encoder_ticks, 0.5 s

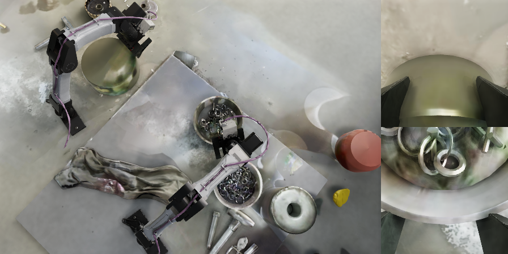R joints 5 137 118 -58 -32 -63, 495 -224 41, 15 55 -82, 95 -30 -2, 87. L joints 8 121 103 -60 1 3, 419 390 61, 20 1 -98, 10 -100 1, 87. Camera 246 -290 1242, 14 18 -97, 81 -59 1
2102,3602,3386,1393,1681,1328,87,2143,3428,3217,1368,2061,2077,87

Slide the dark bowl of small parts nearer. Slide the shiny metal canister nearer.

2187,3590,3389,1423,1666,1406,87,2158,3252,2986,1419,2059,2087,87
